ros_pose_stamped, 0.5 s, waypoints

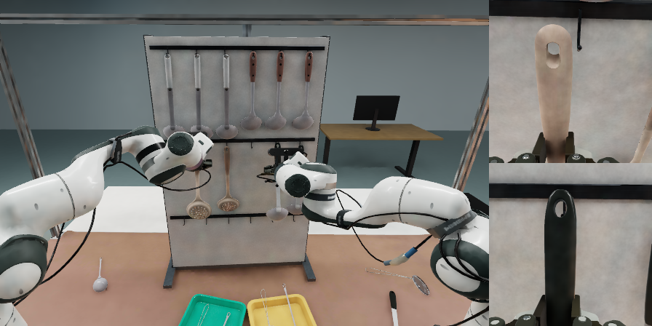R 637 -125 612, 97 5 -24, 6 -100 1, 24. L 599 203 620, 82 6 -57, 8 -100 2, 20. Camera -394 -2 1057, 92 1 -38, 2 -100 0
right_pose: {position: {x: 0.6369, y: -0.1246, z: 0.6116}, orientation: {x: -0.788, y: -0.025, z: -0.614, w: 0.015}}
right_gripper: {position: 0.0242}
left_pose: {position: {x: 0.5992, y: 0.2026, z: 0.6199}, orientation: {x: -0.884, y: -0.040, z: -0.466, w: 0.011}}
left_gripper: {position: 0.0202}

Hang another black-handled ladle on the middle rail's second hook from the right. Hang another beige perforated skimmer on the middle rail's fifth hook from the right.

right_pose: {position: {x: 0.6470, y: -0.1240, z: 0.6063}, orientation: {x: -0.785, y: -0.026, z: -0.619, w: 0.021}}
right_gripper: {position: 0.0003}
left_gripper: {position: 0.0000}
